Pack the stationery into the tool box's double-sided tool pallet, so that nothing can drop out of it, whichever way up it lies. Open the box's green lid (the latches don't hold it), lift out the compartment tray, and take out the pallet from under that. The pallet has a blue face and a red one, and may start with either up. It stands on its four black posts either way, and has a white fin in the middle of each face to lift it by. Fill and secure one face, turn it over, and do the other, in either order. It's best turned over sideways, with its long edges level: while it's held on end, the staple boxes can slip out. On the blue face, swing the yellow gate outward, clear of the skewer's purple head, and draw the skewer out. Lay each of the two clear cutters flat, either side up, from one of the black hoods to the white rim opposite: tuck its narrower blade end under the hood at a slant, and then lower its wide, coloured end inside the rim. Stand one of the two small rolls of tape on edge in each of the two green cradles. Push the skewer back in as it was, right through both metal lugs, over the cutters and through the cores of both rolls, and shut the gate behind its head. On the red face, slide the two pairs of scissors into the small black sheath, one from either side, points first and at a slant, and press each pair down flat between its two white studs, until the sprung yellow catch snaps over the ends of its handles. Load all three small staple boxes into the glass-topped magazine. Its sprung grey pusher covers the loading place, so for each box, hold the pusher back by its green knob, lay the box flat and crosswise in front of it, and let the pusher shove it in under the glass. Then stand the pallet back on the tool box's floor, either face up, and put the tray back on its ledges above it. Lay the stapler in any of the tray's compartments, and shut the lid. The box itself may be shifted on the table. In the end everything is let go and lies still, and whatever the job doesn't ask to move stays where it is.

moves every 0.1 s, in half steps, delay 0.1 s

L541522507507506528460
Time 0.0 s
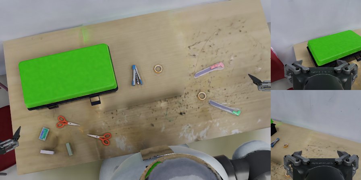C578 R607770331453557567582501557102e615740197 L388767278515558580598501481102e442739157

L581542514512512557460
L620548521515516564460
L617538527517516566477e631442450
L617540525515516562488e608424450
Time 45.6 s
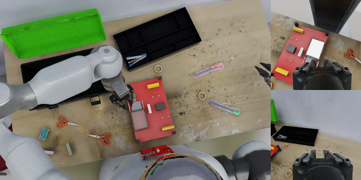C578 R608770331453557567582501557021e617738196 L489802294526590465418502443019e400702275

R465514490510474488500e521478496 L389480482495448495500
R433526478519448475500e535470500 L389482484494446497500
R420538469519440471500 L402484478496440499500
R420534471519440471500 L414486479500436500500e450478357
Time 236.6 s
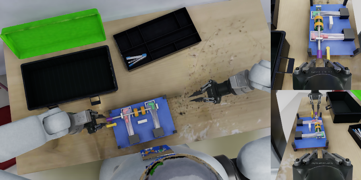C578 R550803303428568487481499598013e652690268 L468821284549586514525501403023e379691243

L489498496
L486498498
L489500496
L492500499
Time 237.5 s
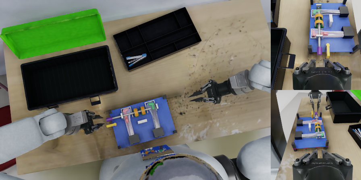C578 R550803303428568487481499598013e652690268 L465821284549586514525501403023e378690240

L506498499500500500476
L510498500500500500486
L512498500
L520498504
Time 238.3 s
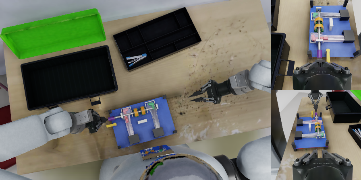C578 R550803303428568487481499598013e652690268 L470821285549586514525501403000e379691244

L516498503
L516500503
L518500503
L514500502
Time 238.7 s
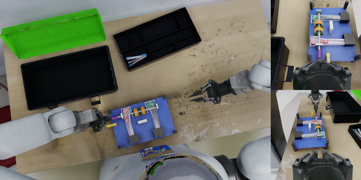C578 R550803303428568487481499598013e652690268 L473820285549586514525501403000e380692246

L514500502
L513498504e502512500
L513498504e502512498
L510498502
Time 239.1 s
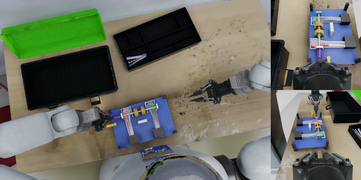C578 R550803303428568487481499598013e652690268 L476821286549586514525501403000e381694247

L506500499
L504500499
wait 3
L496476497
L491454496
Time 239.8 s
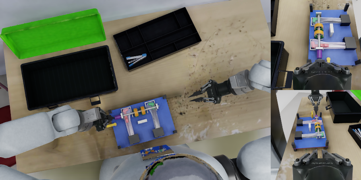C578 R550803303428568487481499598013e652690268 L476820286549586514525501403000e380694246

L488458476
L492476454
L491494435
L492500440e489500447
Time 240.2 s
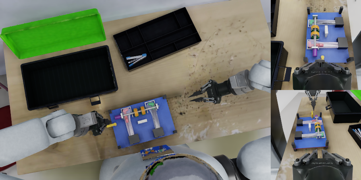C578 R550803303428568487481499598013e652690268 L474814281549586514525502403000e378690239

L496510463e495508471
L502518488
L501522506
L497524504
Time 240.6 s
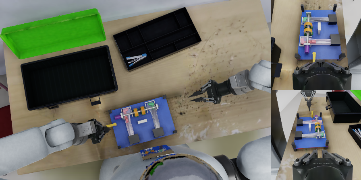C578 R550803303428568487481499598013e652690268 L473816274550586514525501403000e377691235

L494514513
L492506523
L492500533
L492500535
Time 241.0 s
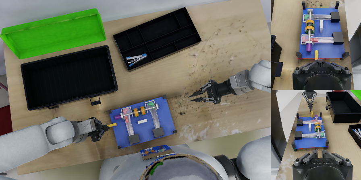C578 R550803303428568487481499598013e652690268 L472818277549586513525501403000e378692237

L496500534
L500500535
L507498528e504512509
L510500522e505514507
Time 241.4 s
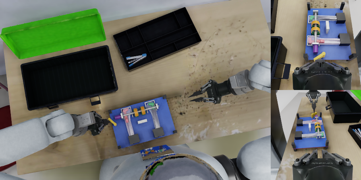C578 R550803303428568487481499598013e652690268 L472819282550586513525501403000e378693240

L514500511
L515500509
L500486502
L486472498
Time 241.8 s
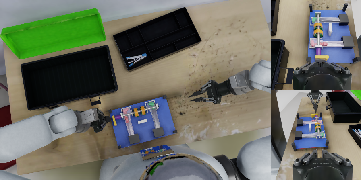C578 R550803303428568487481499598013e652690268 L474818285549586514525501403000e379695242

L484472497
L490482498
L496492497
L496498497
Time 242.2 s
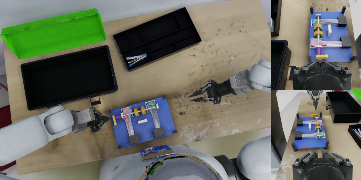C578 R550803303428568487481499598013e652690268 L472814285550586514525501403000e378692238

hold
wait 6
L537482496500500500523
L576464493500500500523
L611460491500502498518
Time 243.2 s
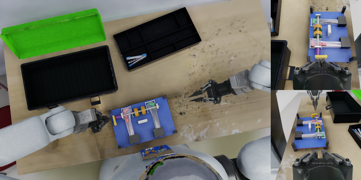C578 R550803303428568487481499598013e652690268 L476812284548586514526501403010e378693240

L612474487500502498506
L600486487
L585490491
L558494494
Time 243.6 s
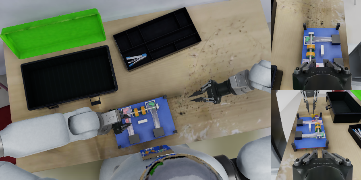C578 R550803303428568487481499598013e652690268 L494808283549586514525501403022e383699250

L541494497
L518498499
L510498502e506496513
Le503494509
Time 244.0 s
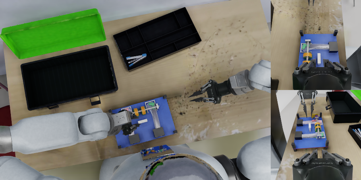C578 R550803303428568487481499598013e652690268 L502807282549586513525501403022e387703256

hold
hold
L506512501
L509526504
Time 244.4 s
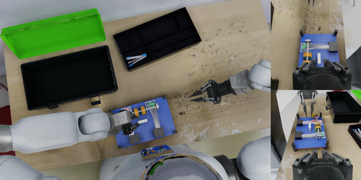C578 R550803303428568487481499598013e652690268 L503807282549586514525501403022e387703257

L510534502
L508534503e521504532
L508530501e520496536
L503524505
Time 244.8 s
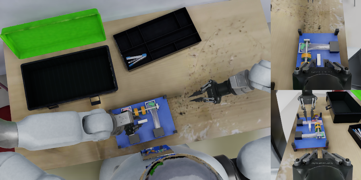C578 R550803303428568487481499598013e652690268 L505813282550586513525501403022e390705261

L503522505
L504520503
L504520501e516496525
L504516501e517490529
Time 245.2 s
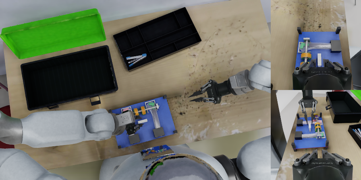C578 R550803303428568487481499598013e652690268 L506816283549586514525501403022e392706264

L503514505
L502512502
L502512502
L504512501e513496519
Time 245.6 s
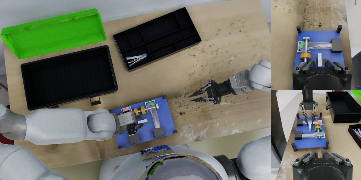C578 R550803303428568487481499598013e652690268 L506819283549586514525501403022e395705268

L504512501e514492523
L502506502
L498502502
hold
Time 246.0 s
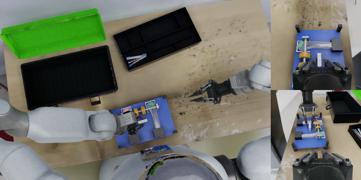C578 R550803303428568487481499598013e652690268 L507821283549586513525501403022e397704271

hold
L500500502500500500477
L502500502500500500477
L502500500500500500486
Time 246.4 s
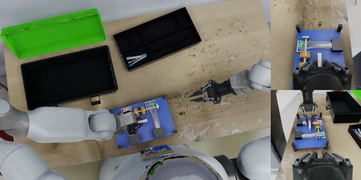C578 R550803303428568487481499598013e652690268 L507821283549586514525501403014e397704271

L502500500500500500490
L502500500500500500490
L502500500500500500490
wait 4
L498454498
L497408495
L507374497
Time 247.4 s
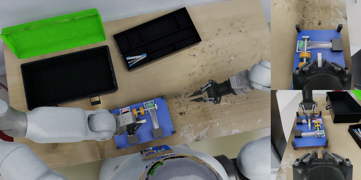C578 R550803303428568487481499598013e652690268 L505817282547587513525501403011e395701270

L513368494
L484398507
L457424527e465416459
L423462555e466420451
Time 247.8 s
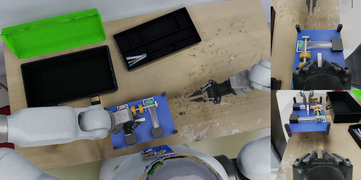C578 R550803303428568487481499598013e652690268 L504797281549587512524500403011e389690264

L411482563
L401498568
L402498572502500500490
L402496572
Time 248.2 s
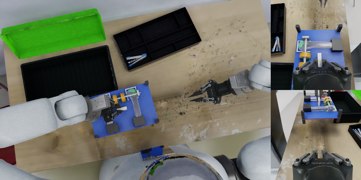C578 R550803303428568487481499598013e652690268 L486793292549586512524500403011e382677254

L400496573
L400498572
L400498572502500500490e489508470
L398496571e490514474
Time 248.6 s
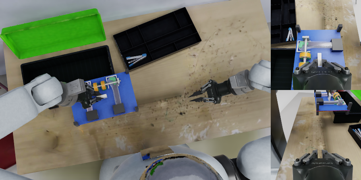C578 R550803303428568487481499598013e652690268 L465793305549587511522500402011e379674246

L399494575
L399494575504500499490
L397496575
L406500569
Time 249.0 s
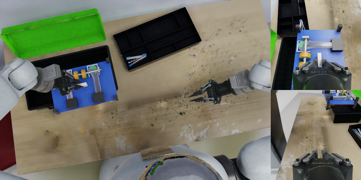C578 R550803303428568487481499598013e652690268 L448794315550586510521500402011e379675244

L418504561e504520513
L444504541e503522509
L461500534
L486496520
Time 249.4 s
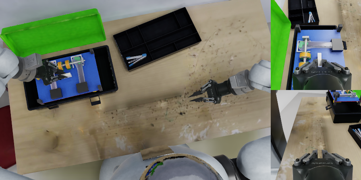C578 R550803303428568487481499598013e652690268 L431795326549586511522500402011e379678247

L498494512
L505492507
L505492507
L505492507
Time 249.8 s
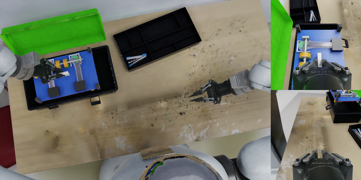C578 R550803303428568487481499598013e652690268 L429796327549587512522501402011e380678248

L503494505
L502496502
L502496502
hold
hold
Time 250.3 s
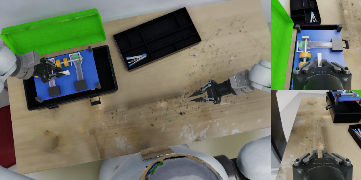C578 R550803303428568487481499598013e652690268 L430795328549586512522501402011e380678248

hold
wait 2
L498520500
L498540502
L496562499
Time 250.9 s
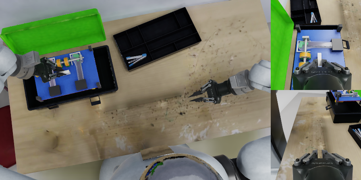C578 R550803303428568487481499598013e652690268 L430797328550586512522502402011e380679249

L494566497
L493548495
L494540497e505526507
L498536502e505528507
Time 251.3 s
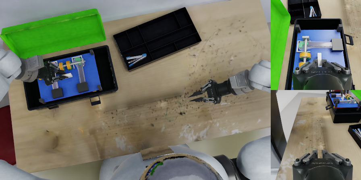C578 R550803303428568487481499598013e652690268 L430807328550586512522501402011e382683253

L498536498
L496526499
L496522501
L498520502
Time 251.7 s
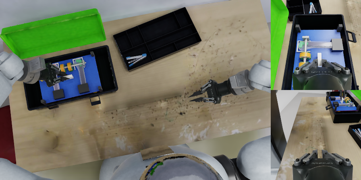C578 R550803303428568487481499598013e652690268 L430812328550586512522501402011e383687254

L500518500
L500516500
L498516500
L498514500
